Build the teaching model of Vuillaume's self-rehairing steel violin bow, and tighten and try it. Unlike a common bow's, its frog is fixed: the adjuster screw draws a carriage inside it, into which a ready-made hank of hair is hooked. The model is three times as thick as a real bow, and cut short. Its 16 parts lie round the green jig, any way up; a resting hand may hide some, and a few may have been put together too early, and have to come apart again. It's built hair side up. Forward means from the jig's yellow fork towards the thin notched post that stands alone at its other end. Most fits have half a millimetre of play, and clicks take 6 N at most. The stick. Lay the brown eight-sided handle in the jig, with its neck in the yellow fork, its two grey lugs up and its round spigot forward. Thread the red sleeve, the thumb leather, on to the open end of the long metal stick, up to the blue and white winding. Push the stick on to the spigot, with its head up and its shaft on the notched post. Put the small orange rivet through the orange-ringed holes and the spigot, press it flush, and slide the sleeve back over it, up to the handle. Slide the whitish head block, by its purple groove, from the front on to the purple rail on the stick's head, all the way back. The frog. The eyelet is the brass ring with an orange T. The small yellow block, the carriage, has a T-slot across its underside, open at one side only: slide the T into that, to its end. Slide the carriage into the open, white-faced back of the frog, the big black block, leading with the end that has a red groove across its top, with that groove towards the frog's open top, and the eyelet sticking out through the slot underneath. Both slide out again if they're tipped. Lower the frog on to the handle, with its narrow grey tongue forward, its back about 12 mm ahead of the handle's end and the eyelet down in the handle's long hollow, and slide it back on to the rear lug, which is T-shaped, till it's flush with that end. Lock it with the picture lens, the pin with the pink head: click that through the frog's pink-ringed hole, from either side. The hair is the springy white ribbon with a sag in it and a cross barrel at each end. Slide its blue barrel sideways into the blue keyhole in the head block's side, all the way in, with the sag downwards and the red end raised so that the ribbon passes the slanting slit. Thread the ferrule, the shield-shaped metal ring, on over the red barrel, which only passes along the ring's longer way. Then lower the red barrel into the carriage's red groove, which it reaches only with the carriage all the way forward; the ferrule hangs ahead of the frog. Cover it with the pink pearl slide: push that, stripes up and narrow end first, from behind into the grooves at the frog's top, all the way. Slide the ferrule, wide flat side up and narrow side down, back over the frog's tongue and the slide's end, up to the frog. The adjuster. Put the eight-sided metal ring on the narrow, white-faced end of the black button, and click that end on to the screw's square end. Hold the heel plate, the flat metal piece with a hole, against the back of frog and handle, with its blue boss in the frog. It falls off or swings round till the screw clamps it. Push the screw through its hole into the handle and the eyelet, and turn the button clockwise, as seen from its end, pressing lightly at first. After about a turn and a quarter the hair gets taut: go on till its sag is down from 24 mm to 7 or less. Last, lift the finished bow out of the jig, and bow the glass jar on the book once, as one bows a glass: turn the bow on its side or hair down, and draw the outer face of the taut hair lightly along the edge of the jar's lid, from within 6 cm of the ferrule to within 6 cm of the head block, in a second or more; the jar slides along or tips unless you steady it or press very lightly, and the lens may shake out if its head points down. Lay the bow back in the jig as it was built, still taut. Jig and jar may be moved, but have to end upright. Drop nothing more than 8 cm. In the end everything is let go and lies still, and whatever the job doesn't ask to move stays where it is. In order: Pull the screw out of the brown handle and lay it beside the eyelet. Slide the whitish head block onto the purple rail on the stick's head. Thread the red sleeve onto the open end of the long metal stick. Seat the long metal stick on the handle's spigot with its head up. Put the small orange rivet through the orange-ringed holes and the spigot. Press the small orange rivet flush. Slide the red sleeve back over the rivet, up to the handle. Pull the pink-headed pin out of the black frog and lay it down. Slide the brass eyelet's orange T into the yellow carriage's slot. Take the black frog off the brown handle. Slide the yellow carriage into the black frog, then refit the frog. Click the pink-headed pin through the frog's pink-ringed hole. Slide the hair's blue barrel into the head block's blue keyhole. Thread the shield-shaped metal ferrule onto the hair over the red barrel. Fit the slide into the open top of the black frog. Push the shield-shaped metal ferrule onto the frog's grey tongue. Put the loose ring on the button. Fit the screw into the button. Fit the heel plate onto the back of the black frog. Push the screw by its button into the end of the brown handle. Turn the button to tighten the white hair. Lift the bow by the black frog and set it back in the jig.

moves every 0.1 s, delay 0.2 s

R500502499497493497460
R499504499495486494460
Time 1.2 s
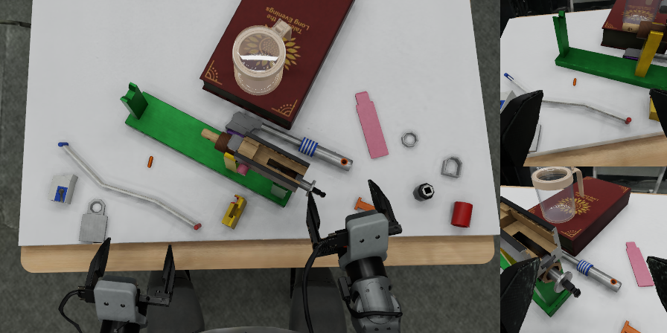C579 R531696280480530593598502520082e544681194 L461701262510533594599501489082e453668176

R501506498493482492460
R502506497493482492472
R503506497492482492485
R503506497493482492500
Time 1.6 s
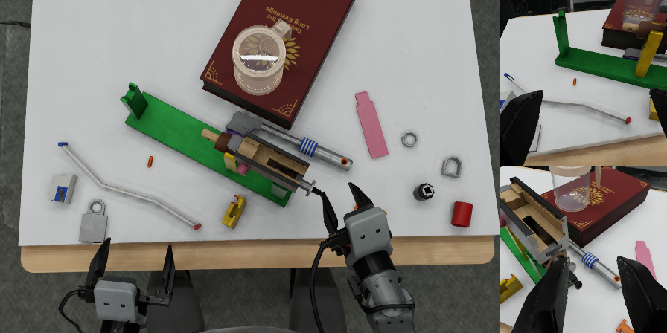C579 R530698280465539585592496540025e551681197 L461701262510533594599501489082e453668176

R504507497492482492500
R505509497492483491500
R505509498492483491500
R505509498492483491500
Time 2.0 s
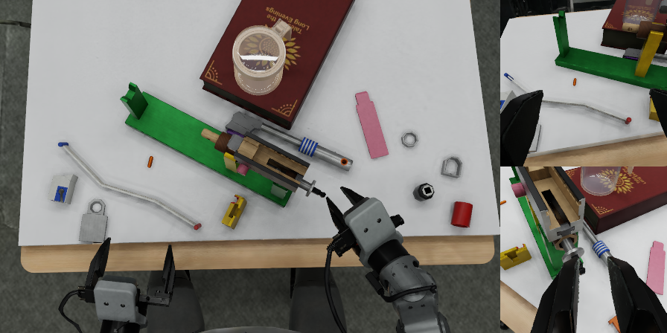C579 R529700278450550571578491561021e561678203 L461701262510533594599501489082e453668176

R505509499492483492500
R504510500492483492500
R503507500495489495500
R502506501496490495500
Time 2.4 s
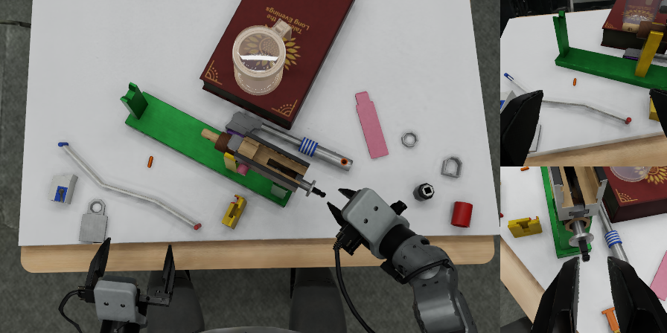C579 R530703278442560555563490577021e567675210 L461701262510533594599501489082e453668176

R502506502496489494500
R503505504496489493500
R505503503498495496500
R505501503
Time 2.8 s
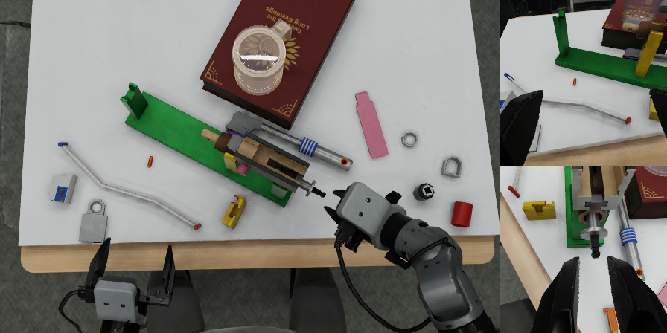C579 R528706277438568539548493588021e571673216 L461701262510533594599501489082e453668176

R506499504
R506498505
R506498505
R506498505
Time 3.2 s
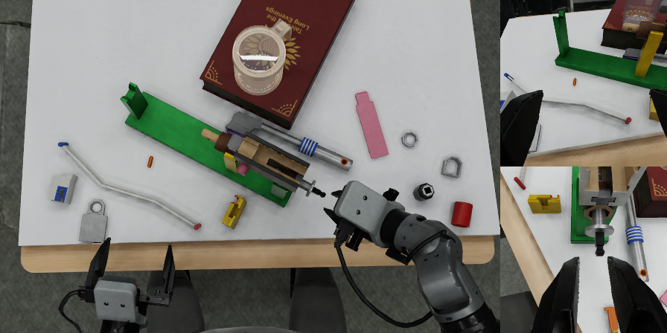C579 R528707276437568537546494589021e571673218 L461701262510533594599501489082e453668176

R506498505
R506498505
R506498505
R506498505
R506498505
R505498505
R504498504
R502499503
R502498503
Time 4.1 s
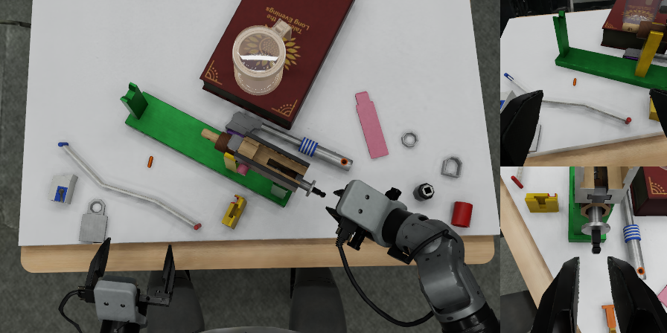C579 R529706277438569538547493588021e571673218 L461701262510533594599501489082e453668176

R501498502
R501499502
R501499502
R501499502
R501499502
R501499502
R501498502
R501498502
R501499501
hold
R497503504501500499500
R493507506
R491510506501500498500
R494510503
R495508503
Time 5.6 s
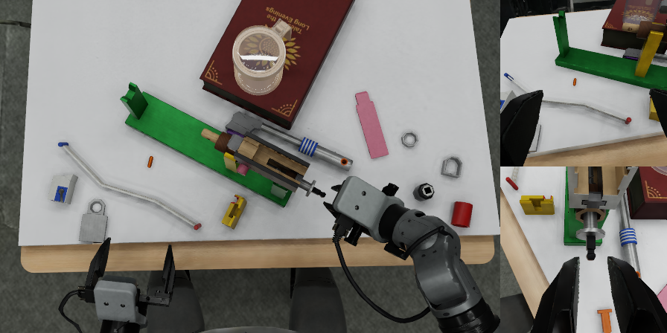C579 R528707279439568539547491588021e571673219 L461701262510533594599501489082e453668176

R495507503
R495507503
R496506502
R495505503
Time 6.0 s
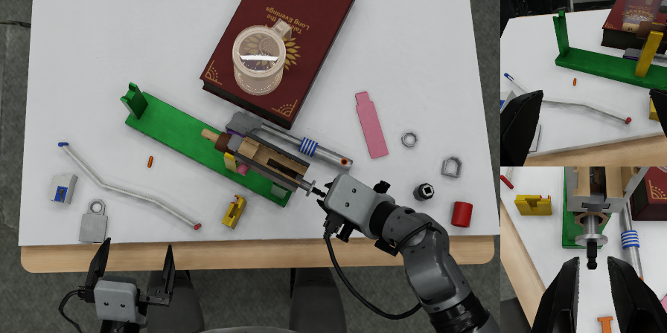C579 R526710280440569539547491588021e569675221 L461701262510533594599501489082e453668176

R495504503
R497503502
R498501501
R498500501501500500479
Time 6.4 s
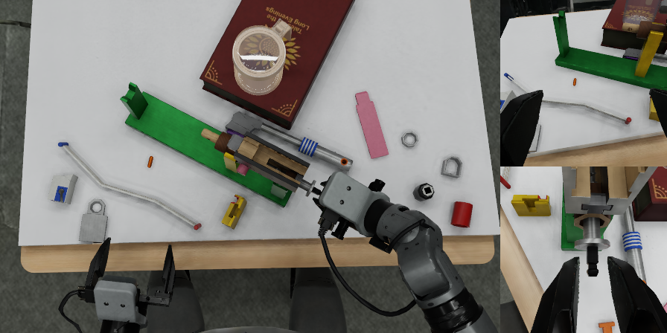C579 R525712281440570539547491588021e569676222 L461701262510533594599501489082e453668176

R498499501501500500479
R498499500501500501492
R499499500501500501492
R499499500501500500492
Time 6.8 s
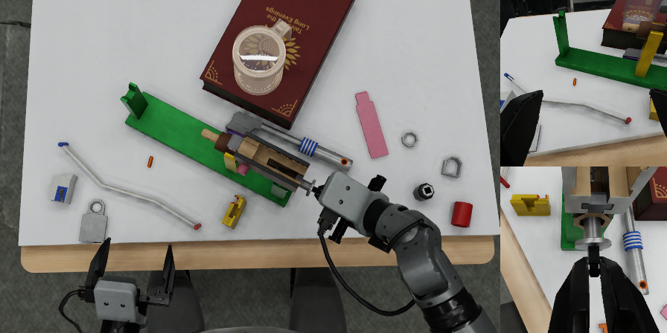C579 R525712281440570539547491588008e568676222 L461701262510533594599501489082e453668176

hold
hold
hold
hold
R503500498
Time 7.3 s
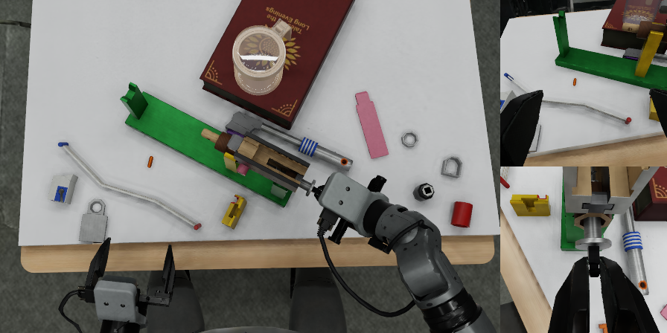C579 R525712281440569540547490588008e568676221 L461701262510533594599501489082e453668176

R508500496
R512499494
R513499495
R518499493
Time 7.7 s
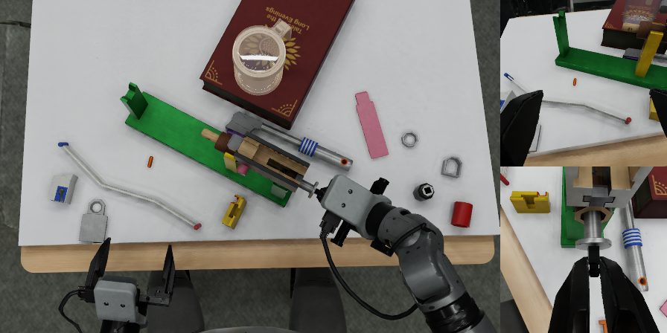C579 R527712280441570540547490588008e569675219 L461701262510533594599501489082e453668176

R523498490
R524497490
R521497492
R517497494
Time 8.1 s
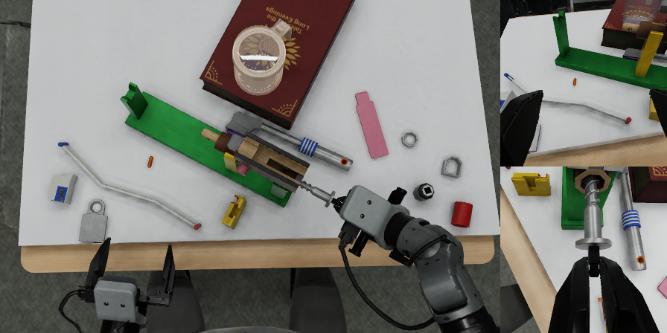C579 R533713276441570540547490588008e571672215 L461701262510533594599501489082e453668176

R511497497
R510497498
R510498497
R510499496
